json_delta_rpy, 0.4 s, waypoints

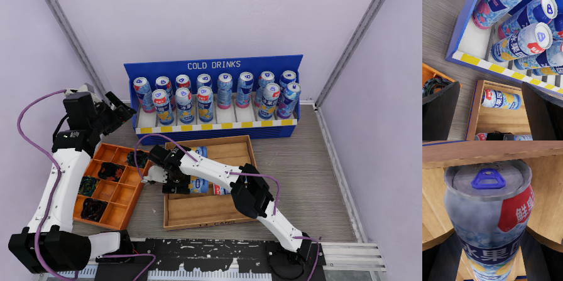R 240 101 63, 4 16 -99, 100 4 4, 65. L 395 307 311, 88 0 -47, 27 -82 50, 79. Camera -95 -21 892, 56 2 -83, 1 -100 -2

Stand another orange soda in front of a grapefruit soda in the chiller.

{"right": {"position": {"x": 107.1, "y": -16.3, "z": 142.9}, "rotation": {"roll": 30.1, "pitch": -7.7, "yaw": -24.4}, "grip": 0.26}, "left": {"position": {"x": 1.6, "y": -70.6, "z": -64.5}, "rotation": {"roll": -22.5, "pitch": 20.9, "yaw": 11.0}, "grip": 0.88}}
